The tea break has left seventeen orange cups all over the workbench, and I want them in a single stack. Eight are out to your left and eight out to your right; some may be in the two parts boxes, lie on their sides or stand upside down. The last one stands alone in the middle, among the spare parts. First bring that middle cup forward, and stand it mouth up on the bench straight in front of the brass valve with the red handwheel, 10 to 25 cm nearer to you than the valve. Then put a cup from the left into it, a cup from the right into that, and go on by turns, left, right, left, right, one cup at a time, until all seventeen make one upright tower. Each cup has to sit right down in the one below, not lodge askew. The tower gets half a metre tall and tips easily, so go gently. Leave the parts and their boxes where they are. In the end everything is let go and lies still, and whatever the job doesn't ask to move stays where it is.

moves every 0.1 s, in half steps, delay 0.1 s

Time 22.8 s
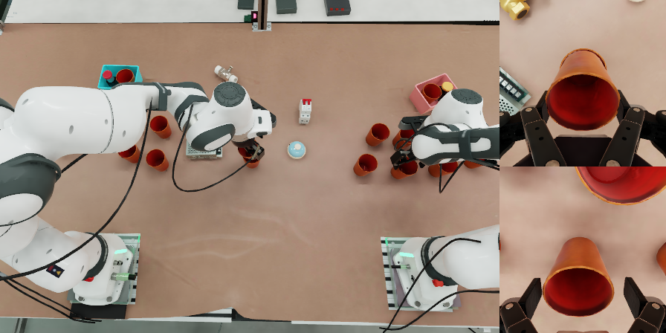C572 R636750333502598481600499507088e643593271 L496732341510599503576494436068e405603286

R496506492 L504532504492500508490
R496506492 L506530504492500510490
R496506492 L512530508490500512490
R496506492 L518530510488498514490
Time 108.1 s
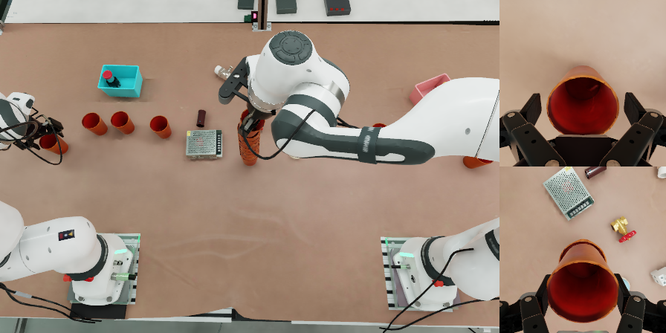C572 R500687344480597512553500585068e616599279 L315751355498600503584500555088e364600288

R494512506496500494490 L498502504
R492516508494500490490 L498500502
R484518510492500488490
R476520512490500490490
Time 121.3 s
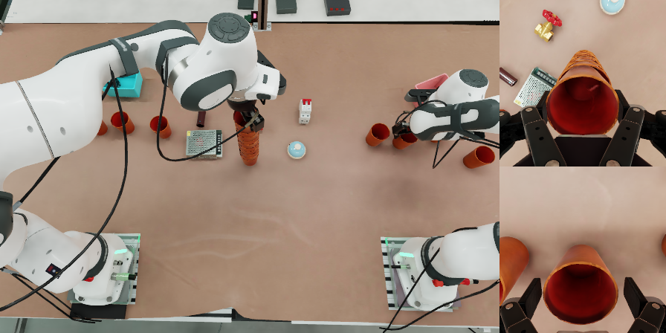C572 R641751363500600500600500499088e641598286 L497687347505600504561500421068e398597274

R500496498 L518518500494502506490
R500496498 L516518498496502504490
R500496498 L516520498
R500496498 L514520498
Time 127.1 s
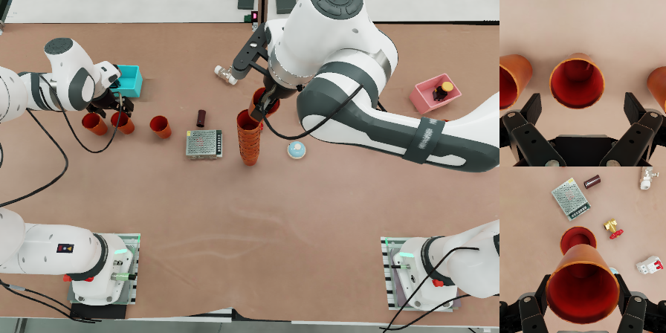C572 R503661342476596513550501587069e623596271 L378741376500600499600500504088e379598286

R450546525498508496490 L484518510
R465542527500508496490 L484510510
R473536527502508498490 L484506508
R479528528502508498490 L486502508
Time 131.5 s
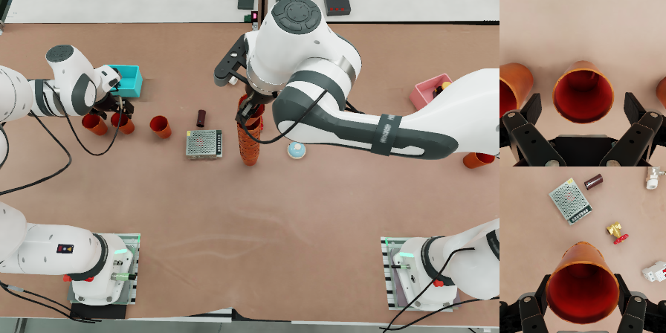C572 R498670344479597513553500585069e618598278 L376745378500600502600500503088e378599290

R496508502 L500526504
R498510500 L500526504
R498510500 L500524506
R498512500 L500526506
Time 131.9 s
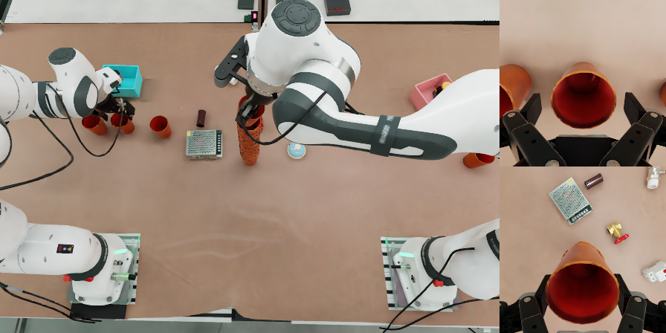C572 R498671344479597513553500585069e618598278 L376748377500600502600500503088e378600292

R500512500 L500526504
R500510500 L500524504
R500510500 L500520504
R502510498 L500514502
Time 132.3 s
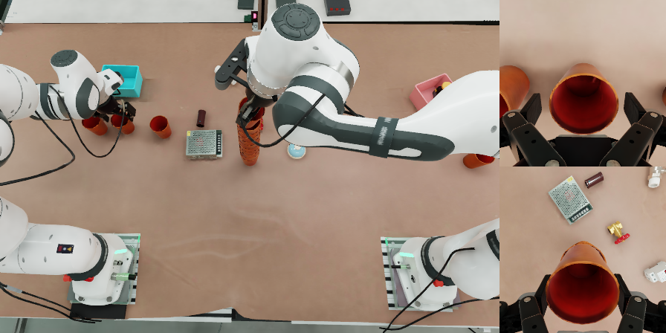C572 R499673344479597513553500585069e618598278 L376750377500600502600500503088e379601293

R500512500498500498490 L500512502
R498516500496500494490 L500510502
R496516502494500490490 L500508502
R492520504492500488490 L500506500
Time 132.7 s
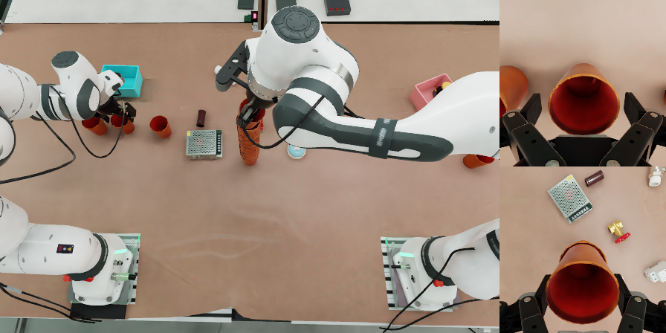C572 R500674344480597512553500585069e617599278 L376750377500600501600500503088e379601294

R486522508490500486490 L500504500
R478520512490500486490 L500502500498502500500
R472522513490500486490
R470524515490500484490
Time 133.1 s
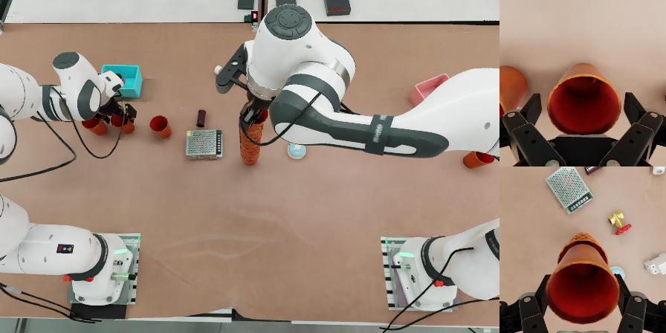C572 R501676343486599508552500585069e615600280 L376751377500600501600500503088e379601294

R472522513490502486490
R472522513490502486490
R472524515490502484490
R474522515492502486490
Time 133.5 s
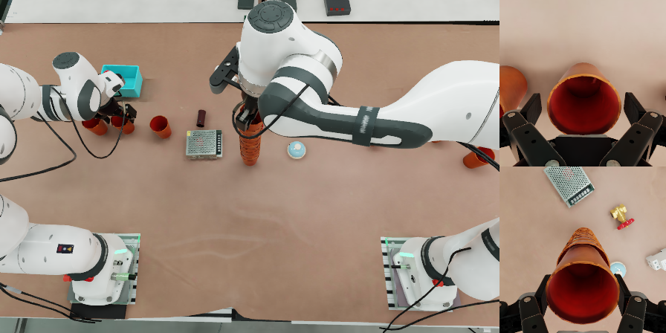C572 R500679344493600504552501585069e611604285 L376751377500600501600500502088e379601294

R474520515492502488490
R474522515494502490490
R476520516494502490490
R478520514494502490490
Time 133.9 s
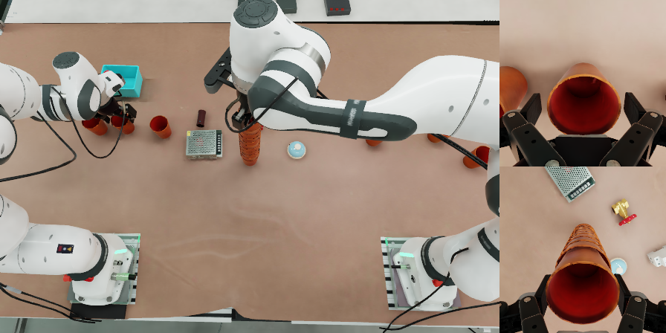C572 R499681344496600501552501585069e607606288 L376751377500600501600500502088e379601294

R480524512496502492490
R482526512498502494490
R484526512
R486526510
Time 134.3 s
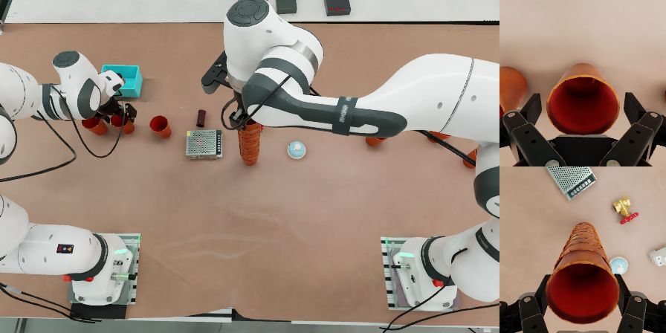C572 R498683345498600500553501585069e605608290 L377751377500600500600500502088e379602294

R484528510
R484528508
R484534508
R484538508
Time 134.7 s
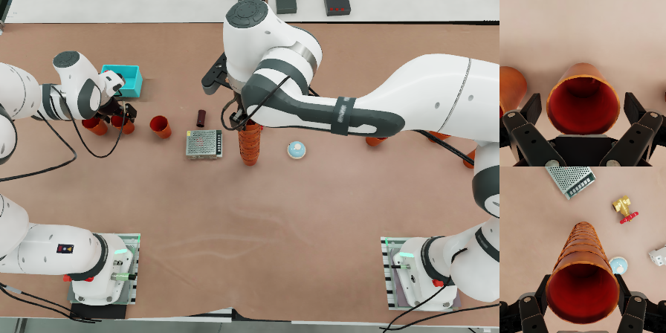C572 R498683345499600500553501585069e605609291 L377751377500600500600500502088e379602294

R484540508
R484544506
R500500500500500500490
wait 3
R500500500500500500520 L500500500500500500460
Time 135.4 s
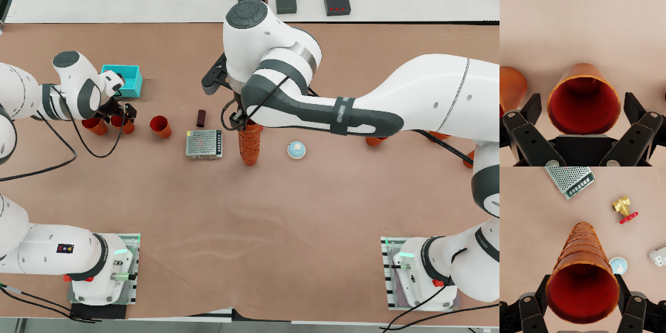C572 R498684345499600500553501585069e605609291 L376751377500600500600500502087e378602294

R500500500500500500520 L500500500500500500460
R500500500500500500520 L500500500500500500460
R500500500500500500514 L500500500500500500460
L500500500500500500460
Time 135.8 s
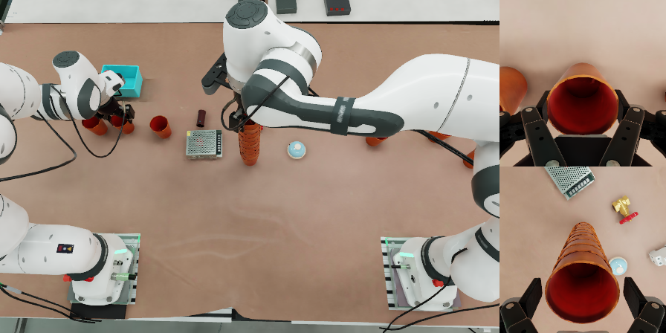C572 R498684345498600500553501585088e605609291 L376751377500600500600500502068e378602294

L500500500500500500460
L500500500500500500460
hold
hold
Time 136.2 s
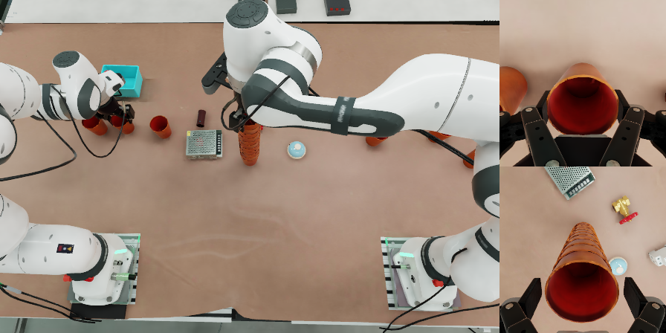C572 R498684345498600500553501585088e605609291 L376751377500600500600500502068e378601294

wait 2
R500498500 L500494500
R500490500 L500490500
R500464502 L502464498
R500438502 L504440498
R530414503500506500500 L528402491502508500490
R560400501500512500500 L550372483506514498490
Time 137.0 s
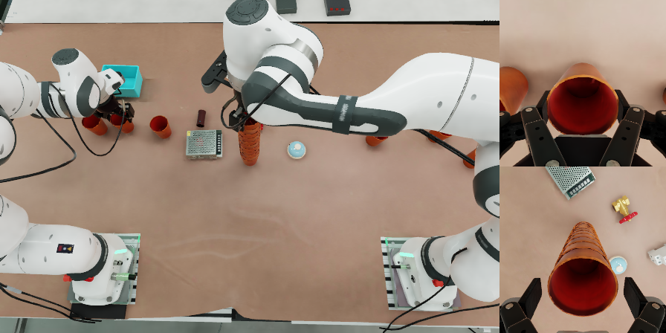C572 R499679345498600500553501585088e607607289 L377747378501600499600499502068e379600291

R610436500498526500500 L585352470508524498490
R650474493498536500500 L607342456510530496490
R680522487498542498500 L625348444512532496490
R696550486500544500500 L633356437512534494490
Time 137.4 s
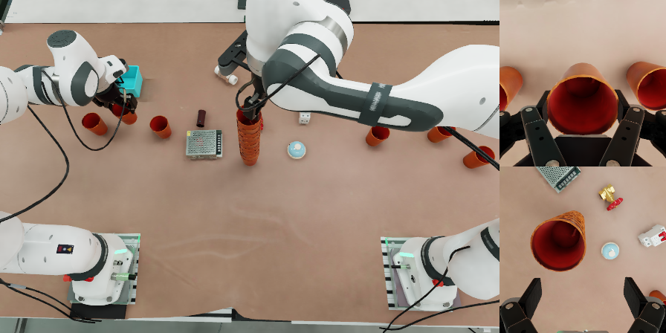C572 R515671347499600499564501577088e616601282 L391727377501600503599499488068e380595277

R698562484500546502500 L637364433512532494490
R698562484502548502500 L635370435510532492490
R694558484502548504500 L633372437510532492490
R686552484504548506500 L633372441510534492490
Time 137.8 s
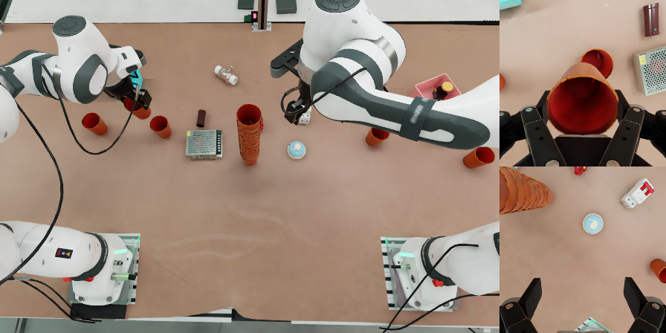C572 R544682347502600499579499561088e629594267 L411707370504600507596498471068e381593260

R680548483504548508500 L633370447510534492490
R676546485504548508500 L635368453510534490490
R672544485504548508500 L637368455508532490490
R668544487504546508500 L637368455508532490490
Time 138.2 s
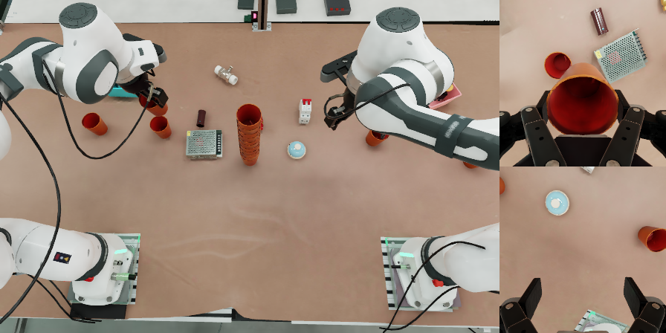C572 R573692346503600498591498541088e637593253 L431689364507599511589498455068e381593250

R664544489506546510500 L637368457508534492490
R662542491506546510500 L639368457508534492490
R662542493506546510500 L641372455506534490490
R660540493506546508500 L643374455506534490490
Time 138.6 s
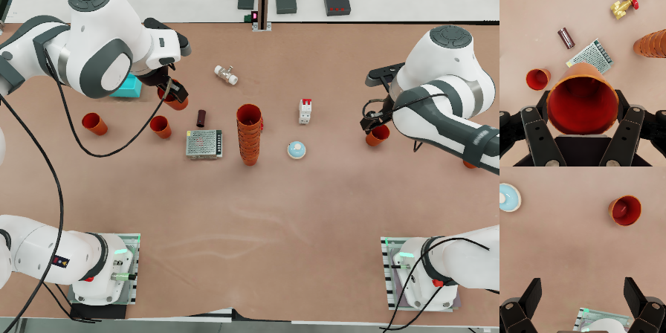C572 R601701345503600497598498519088e642594243 L451670358512598514580499440068e381593247

R660540497506544508500 L645390457504532490490
R662540499508544504500 L649406459504532492490
R666540503508542502500 L651434463502530492490
R668540505508542502500 L649458469500528494490
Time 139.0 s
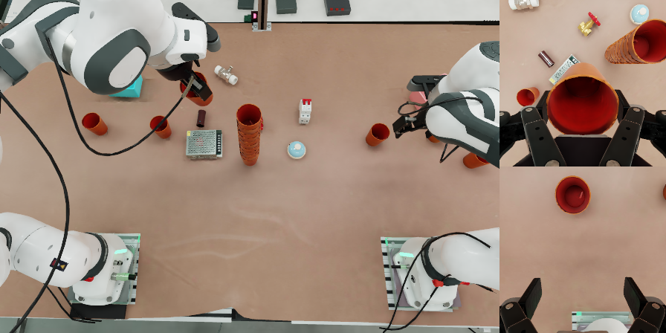C572 R627710343501600497600499495088e642595237 L472655351517597517569501428068e382593248

R670540507508542502500 L635482475500522494490
R670540509508540502500 L620498478500518496490
R670542511506540502500 L600512486500510498490
R672548513504538500500 L584520492
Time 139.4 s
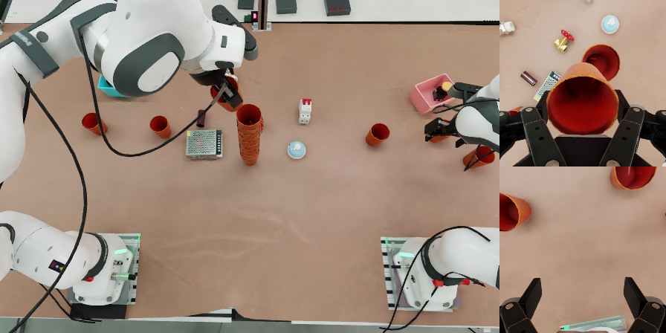C572 R653717342500600499596500471088e642595238 L490654345521597514560499420068e386593254

R670552517502538500500 L560528501
R672558521500536500500 L544532505504494498490
R662558523498532500500 L526530508504494498490
R658554527498530500500 L516526508504494500490
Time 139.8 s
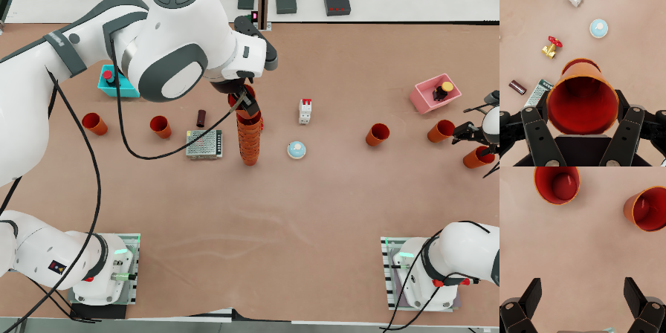C572 R676725340499600501587501451088e643593246 L497659344522597512558497419068e389593259

R641550531498524498500 L508518506506494500490
R629550530498520498500 L504514504506494500490
R607550530498510498500 L504508504506494500490
R591548528 L502506502506494500490
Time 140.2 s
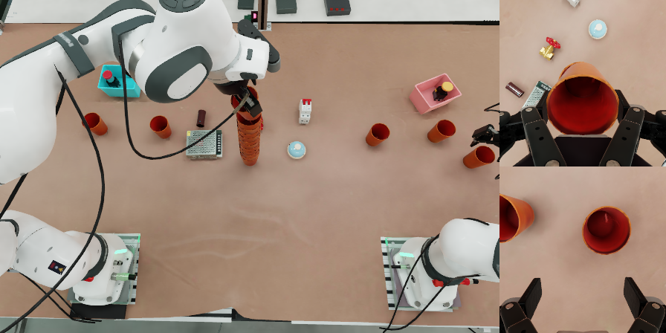C572 R694733340500600500580500441088e648593259 L497661345522597512558497419068e390593260

R571546529 L502504504506494500490
R555544527 L504504504506494500490
R541538527 L504504504506494500490
R532532525 L504504504506494500490
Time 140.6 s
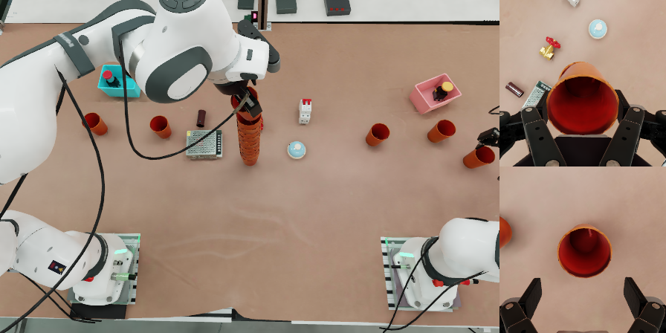C572 R701740341500600499580500440088e651594268 L497661345522597512558497419068e390593260

R526522524 L502504502506494500490
R524514524 L500502500504496500490
R522506524
R522502524 L494498502
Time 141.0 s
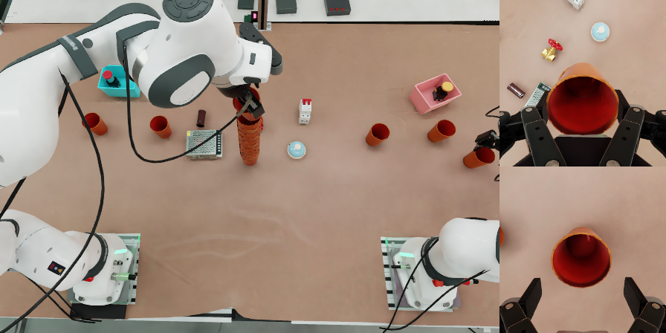C572 R701743341500600499580499440088e653595272 L499662345521597515560499420068e390593260

R522500524 L494496504
R522500524 L494496502
R522500524 L496498498
R520502520 L498498496
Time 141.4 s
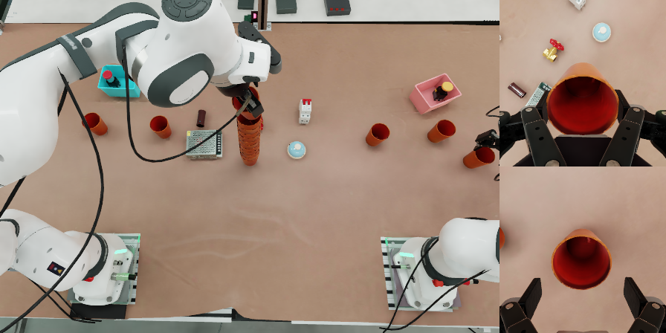C572 R702742342500600500580500440088e653595273 L498662345521597515560499420068e390593260

R512504514 L498498496
R504504510 L498498498
R498502506 L498498498
R496500502
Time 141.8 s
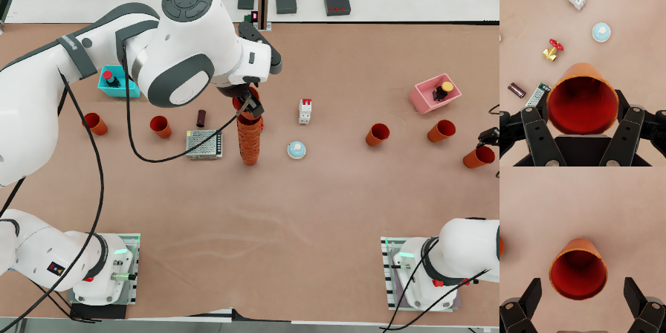C572 R704743344500600500581500441088e654595275 L498661345521597515560499420068e390593260

R496498498
R498496496
R498496496
R496496498
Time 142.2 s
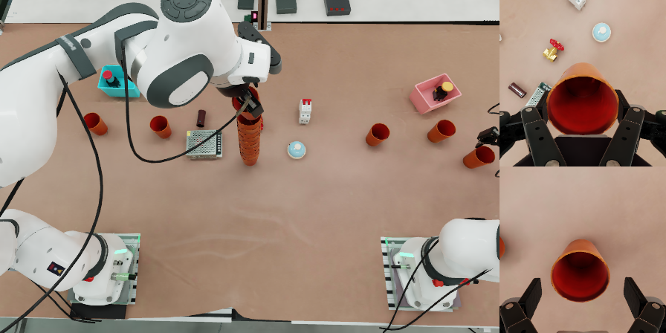C572 R704743344500600500581500441088e654595276 L498661345521597515560499420068e390593260

R496496498
R496496498
R496496498
R496496498
R496496498
R496496498
R496496498
R496496498
R496496498
R496496498
R496498498
R498498498
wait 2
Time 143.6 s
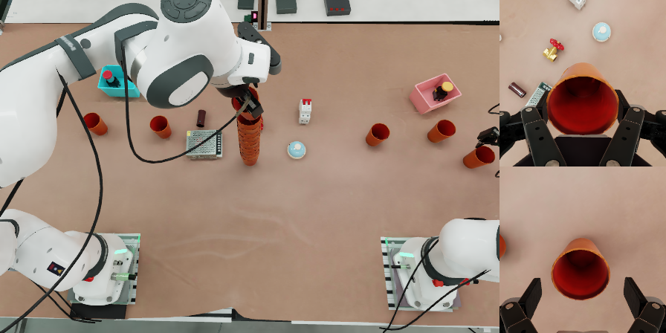C572 R704743344500600500581500441088e654595275 L498661345521597515560499420068e389593259

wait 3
R502506502 L500502502
R504512504502502498500 L498504504
R504514506 L498504504
R504520504 L498510504
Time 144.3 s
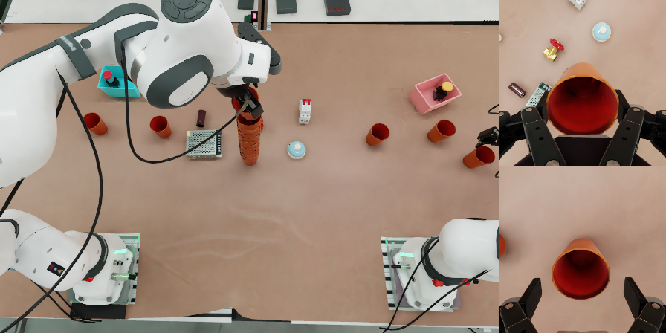C572 R704743344500600501580500441088e654595275 L498661345521597515560499420068e389593259

R504526504 L498514504
R504526504 L498514502
R504530504 L496516502
R506534506 L496514500
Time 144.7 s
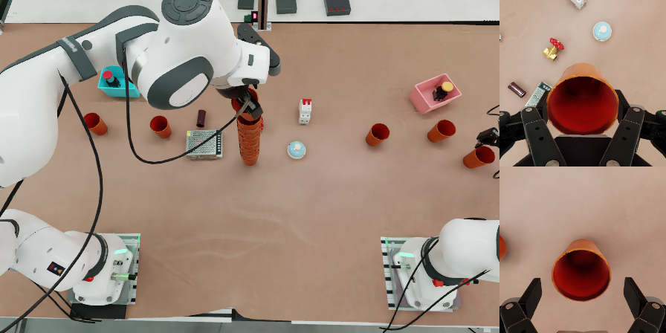C572 R703744344500600502580501439088e654595275 L497663345521597515560499420068e389593259

R506534506 L496512500
R508538506 L496512500
R508540506 L496512500
R508536506 L496510498
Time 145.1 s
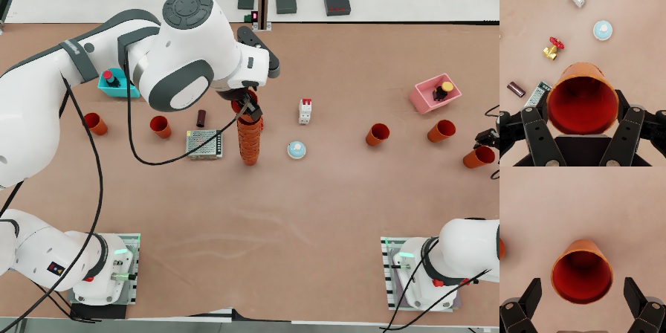C572 R703746344500600502579501439088e654596277 L497665345521597515560499420068e389593259

R508538506 L496510498
R508538506 L494510498
R508536506 L494508496
R508532504 L496512498498500504490
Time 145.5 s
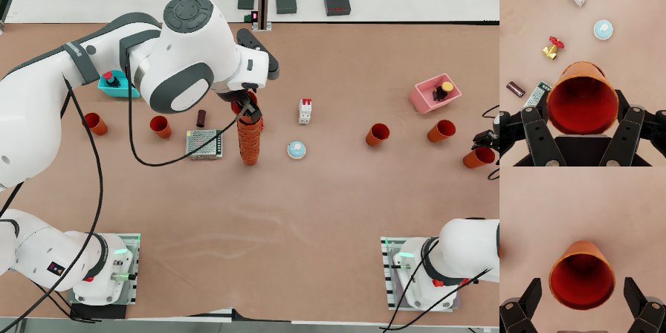C572 R703748344500600502579501439088e655596279 L497667345521597515560500420068e390593259

R508528504 L498514498494500508490
R508524504 L500514500494500508490
R508520504 L504518502490500512490
R506520504496496500500 L510520508488500514490
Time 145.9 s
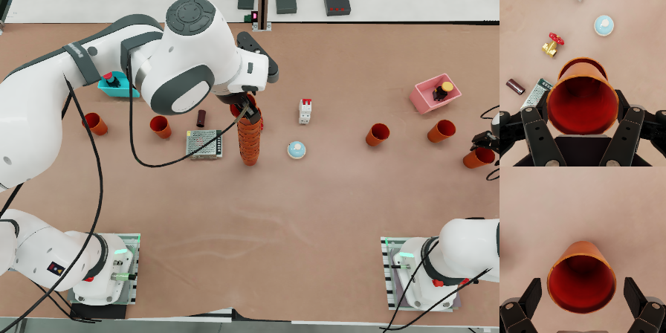C572 R703749343500600502580501439088e655597280 L496668344517598514560501420068e390593261

R506518502 L512516510488498514490
R506514504 L518516512486498514490
R506508506 L520518512486498514490
R506502506 L520516512486498512490
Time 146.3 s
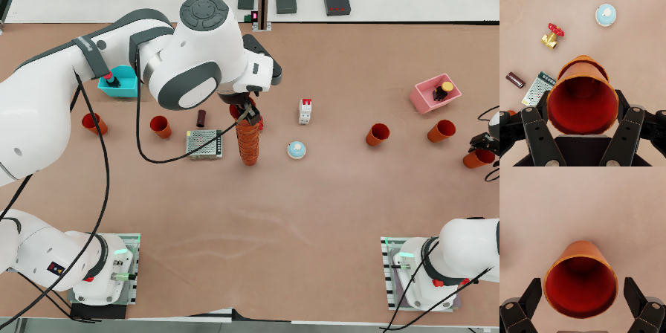C572 R703751343500600501580500440088e655597282 L496671344512599510559501420068e392594264

R506498506 L520516512486498514490
R506498504 L520516510486498514490
L518514510488496514490
L520514508490496510490
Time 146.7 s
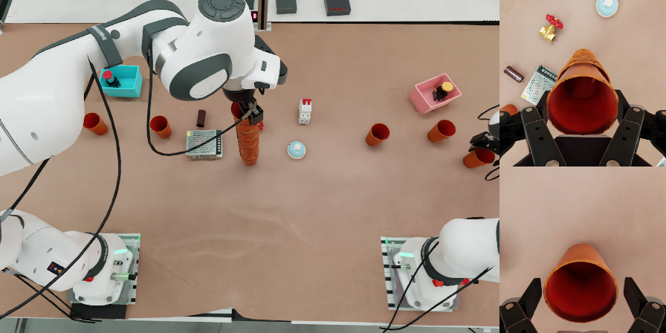C572 R704751344501600501580500441088e656598283 L496673345506600505559500420068e395595270

L518514506490498510490
L516514504490498508490
L516514504492498510490
L516516504494498508490
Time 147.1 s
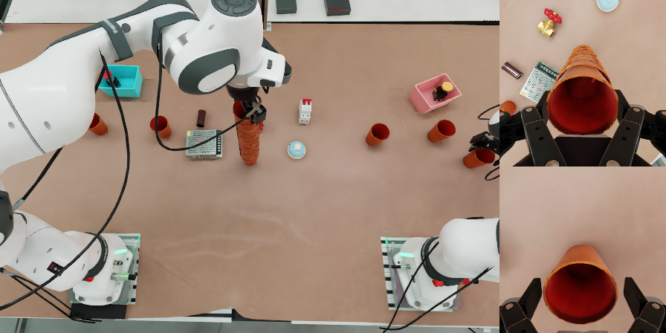C572 R704751344501600501580500441088e656598283 L497675346503600502560500420068e398597274

L516518502494498506490
L516518500496498504490
L512522502
L512524502
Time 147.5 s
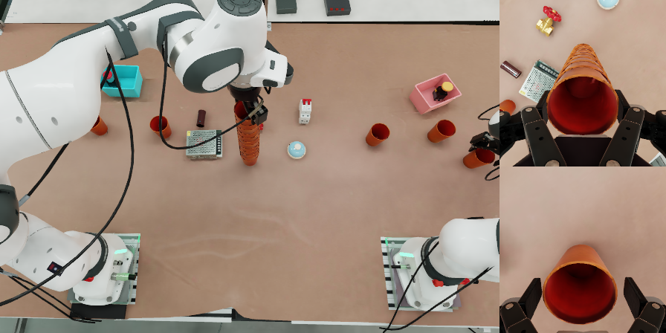C572 R704751344501600501580500441088e656598283 L497676346502600501560500420068e399597275

L512526502
L512530502
L512536502
L512538502
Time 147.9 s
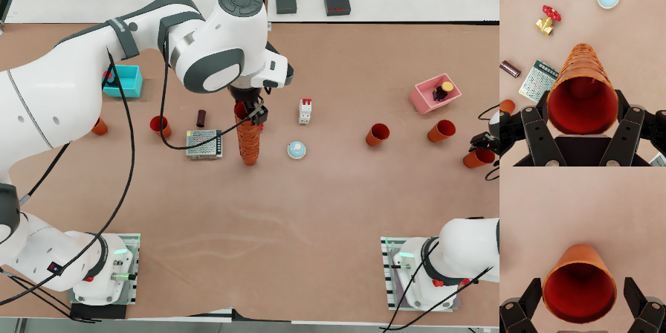C572 R704751344500600500580500441088e656598283 L497677346502600501560500420068e399597276

L510544502
L500500500500500500490
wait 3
R500500500500500500460 L500500500500500500520
R500500500500500500460 L500500500500500500520
R500500500500500500460 L500500500500500500520
R500500500500500500460 L500500500500500500514
